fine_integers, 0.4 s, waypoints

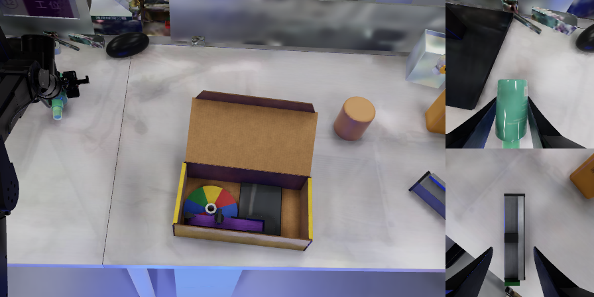R 374 -562 83, 30 29 -91, 69 -72 1, 66. L 616 376 25, 54 15 -83, 28 -96 0, 47. Camera -4 -1 857, 51 -3 -86, 6 -100 7
37380,-56229,8265,-27132,-10987,-5970,6590,61570,37572,2476,-29042,-4102,-8864,4674

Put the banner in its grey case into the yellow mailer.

37376,-56250,8279,-27137,-10975,-5974,6594,59611,35681,8049,-29260,-4064,-8724,148
